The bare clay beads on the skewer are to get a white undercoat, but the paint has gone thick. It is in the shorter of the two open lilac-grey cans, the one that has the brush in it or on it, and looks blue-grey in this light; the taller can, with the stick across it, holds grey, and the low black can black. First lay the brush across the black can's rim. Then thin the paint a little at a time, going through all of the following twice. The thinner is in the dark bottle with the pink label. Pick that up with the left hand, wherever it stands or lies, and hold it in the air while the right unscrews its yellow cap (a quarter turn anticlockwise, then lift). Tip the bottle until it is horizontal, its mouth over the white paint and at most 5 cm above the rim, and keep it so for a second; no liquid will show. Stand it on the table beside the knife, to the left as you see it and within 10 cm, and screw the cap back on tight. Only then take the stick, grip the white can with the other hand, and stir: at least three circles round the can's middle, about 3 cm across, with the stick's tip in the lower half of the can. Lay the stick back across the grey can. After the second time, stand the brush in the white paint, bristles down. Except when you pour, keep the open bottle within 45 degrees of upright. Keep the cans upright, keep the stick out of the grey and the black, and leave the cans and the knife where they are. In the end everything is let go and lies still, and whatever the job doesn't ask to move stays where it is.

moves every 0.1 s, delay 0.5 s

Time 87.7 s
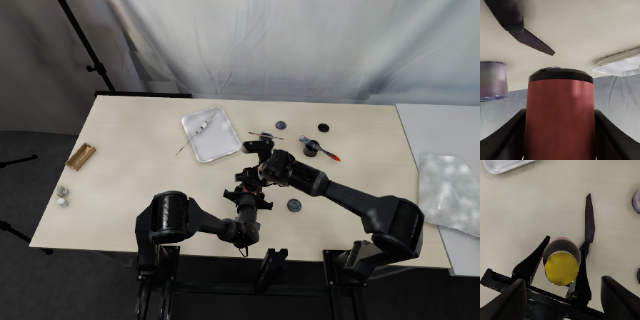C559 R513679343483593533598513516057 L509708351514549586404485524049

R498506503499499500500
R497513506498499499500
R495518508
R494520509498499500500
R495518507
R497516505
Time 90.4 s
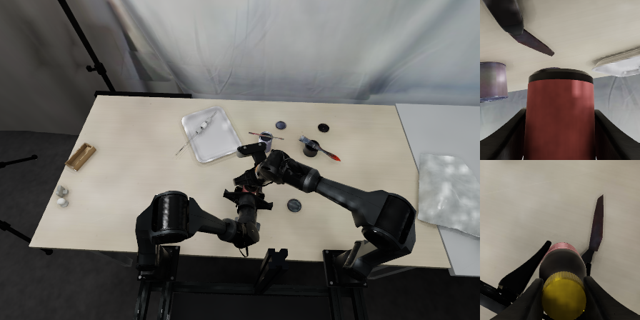C559 R511688346479594528593510536030 L509708351513550586404485524049

R499498500504474498490
R500498499504474499490
R499498499504475499490
R499498499504475499490
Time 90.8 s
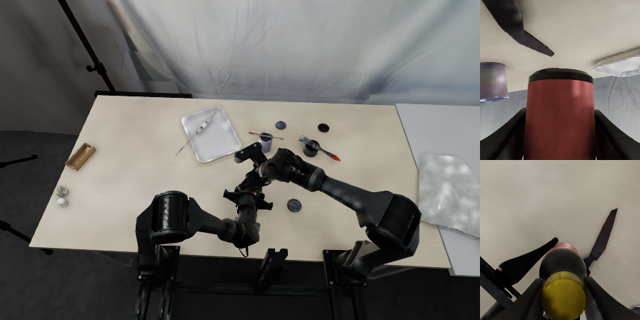C559 R511688346473593525579507561030 L509709351513550586404485524049

R499498499504475498490
R500498500504475498490
R500498499503474498490
R500499499503474498490
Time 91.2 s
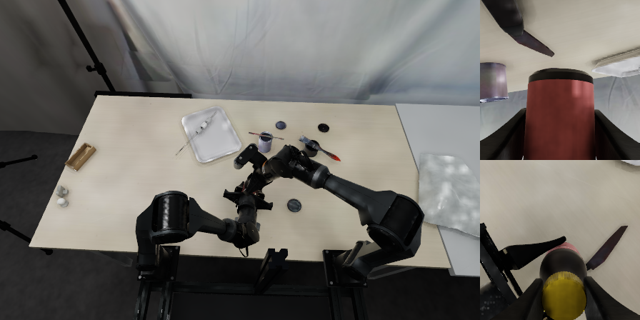C559 R511688346469593520559503581030 L509709351513550586404485524049

R499499499503474498490
R499499499503475498490
R499499499503475497490
R499499499503475497490
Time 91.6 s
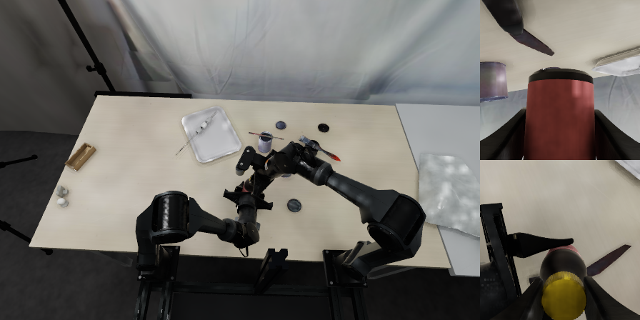C559 R511688346465593515534498594030 L509708351514549586404485524049

R499499499503474497490
R499497499501482498490
R500495499500490499490
R500491499499497500490
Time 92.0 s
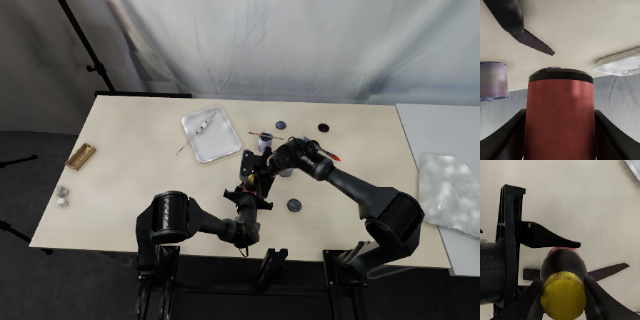C559 R512688346464593509507494600030 L509708351514549586404485524049

R501487499
R502482498
R502479498
R501482498
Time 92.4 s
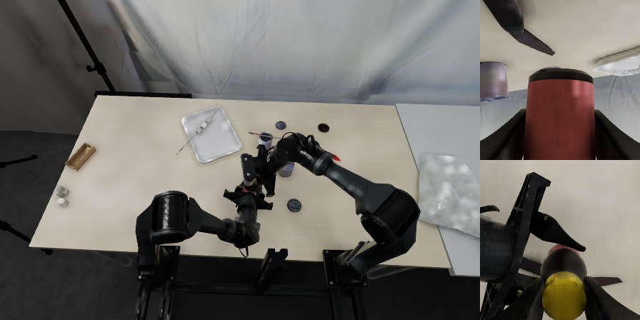C559 R512687346464593504485491598030 L509708351514549586404485524049

R501487498
R501491498
R501493498
R500493499
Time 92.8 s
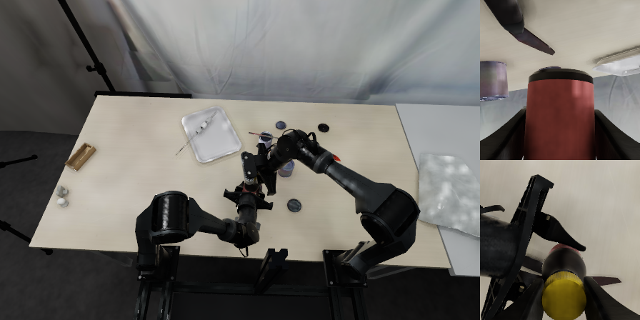C559 R512684346465593502484492598030 L509708351514549586404485524049

R500493499
R500494499
R500496499
R500498499
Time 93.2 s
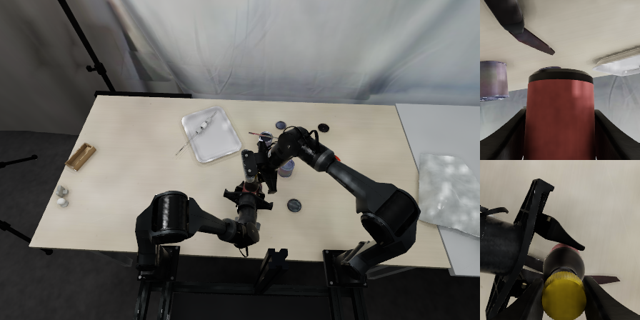C559 R512683346464593502484492598030 L509708351514549586404485524049

hold
hold
hold
R505500495502499502490
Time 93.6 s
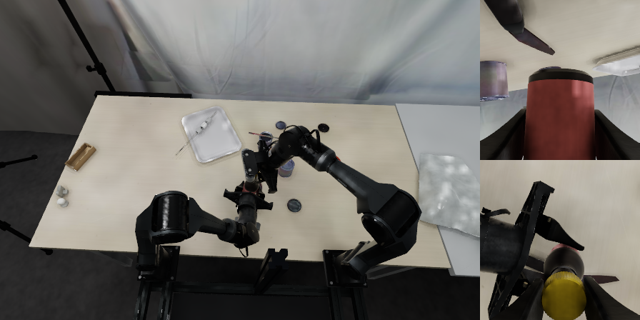C559 R512681345464593502484492598030 L509708351514549586404485524049

R511500490503500503490
R517501485504500505490
R519502485505500506490
R519503484506500508490
R520502483506500508490
R520502482506500509490 L508500502497502497490
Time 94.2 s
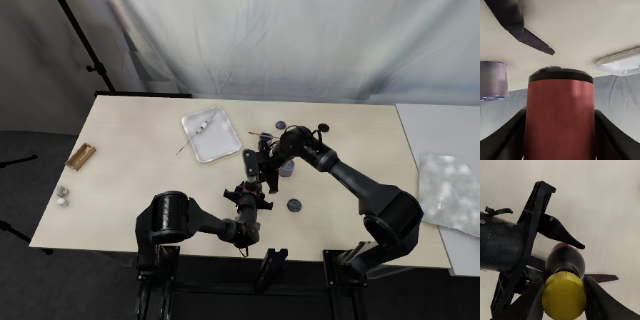C559 R514681344464593503484490598030 L509708351514549586404485524049

R521501482506501509490 L517500505495504494490
R519502483506501508490 L531501507491506489490
R518502485506501507490 L541501508488508486490
R512502491504500505490 L536500506490508489490
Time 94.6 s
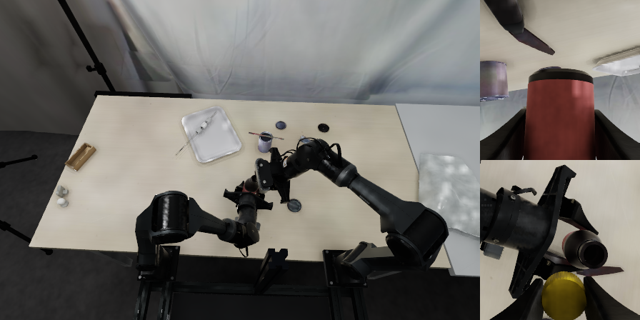C559 R521681337458590509485484598030 L509708351514549586404485524049

R511501492504500505490 L538501504490509489490
R511501491504501506490 L541502504489509488490
R509502492503501505490 L537502504491508490490
R509502492503501505490 L539504504490509490490
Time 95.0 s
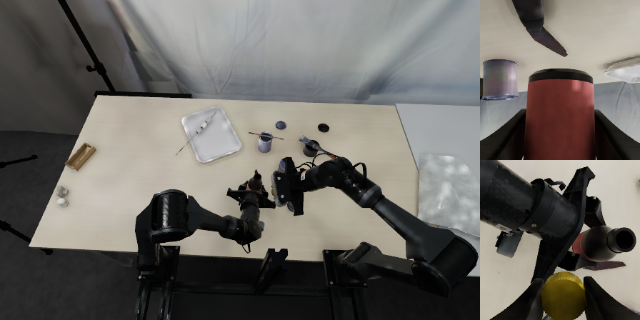C559 R529681330451586515487476596030 L516709352521555581404496528049

R510502492503500505490 L542506505489509489490
R509502493503500504490 L539506505490508490490
R509502492503500504490 L541504501488510488490
R511502490502500504490 L543501497487511487490
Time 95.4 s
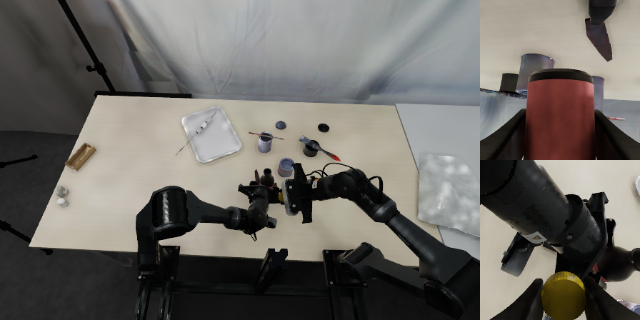C559 R533681327447583518488472595030 L528708353534560573407513534049

R511503489502500504490 L546503501487510486490
R510504488501500504490 L547506507488507487490
R506504491500500503490 L534507507491504491490
R506503492500500503490 L529512513492501493490
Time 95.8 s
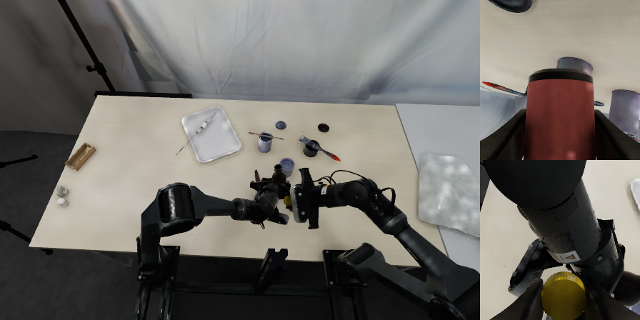C559 R536680324444580522490467594030 L539709355546562564411527538049

R506503492 L526516519493499493490
R505504493500499502490 L523515518494499494490
R502504495 L518514516493499493490
R500504497 L516512514491499492490
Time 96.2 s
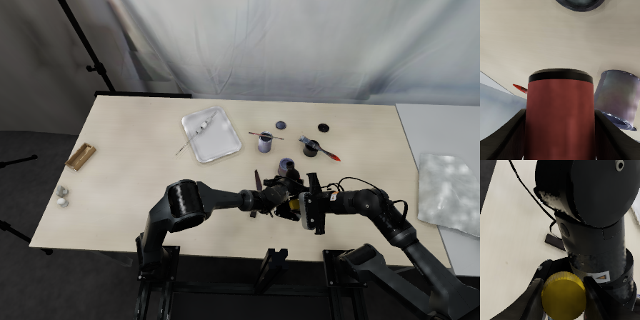C559 R540680321441577525492464593030 L553710357558562553418542539049

R499503498 L513508507486499488490
R499503498 L510504501482500486490
R498503498 L508501496479499484490
R499503499 L508499494479500484490
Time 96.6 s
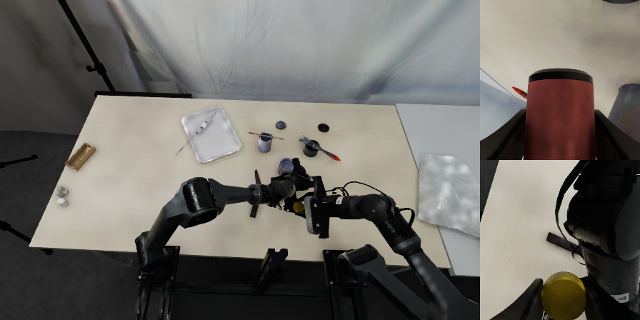C559 R542680320440576526492462592030 L559715363559562552419548534049

L508497492477500483490
L508495491477500483490
L507493490476500483490
L507491490476501483490
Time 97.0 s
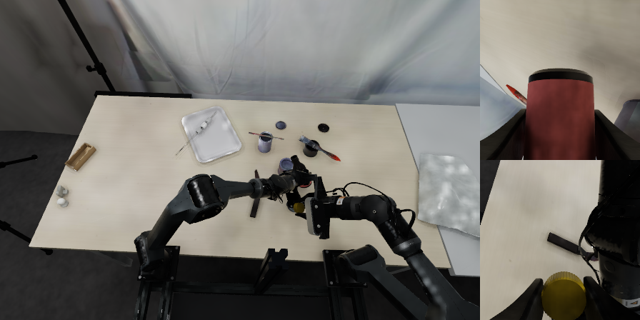C559 R542681319439575526492462592030 L561717365564562545424561523049

L507489490476501483490
L506487490477502483490
L505486491478502484490
L504485491479502485490
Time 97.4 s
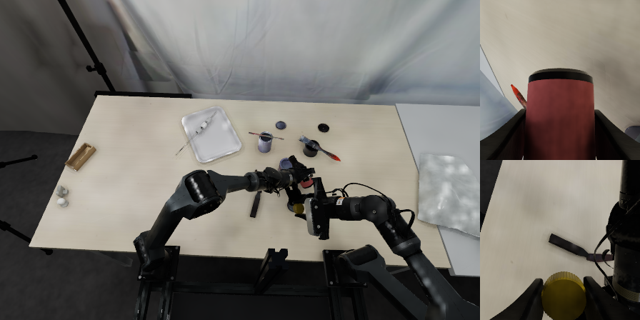C559 R542681319439575525492463592030 L562717364572561534434575505049

L504487492482502487490
L503487493483503488490
L503487493482503487490
L503487494482503488490
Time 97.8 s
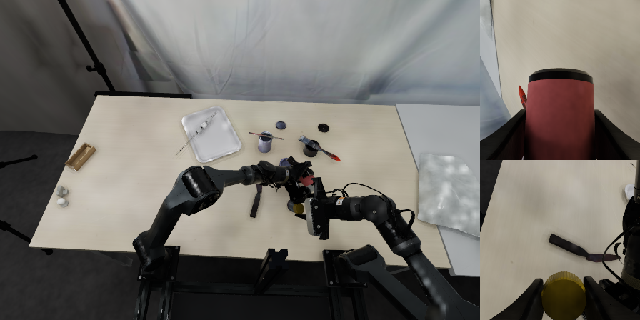C559 R542681319439575525492463592030 L563715363580555522447583485049

L503491494487503491490
L504493495492502493490
L504494495496503495490
L504495495497502496490
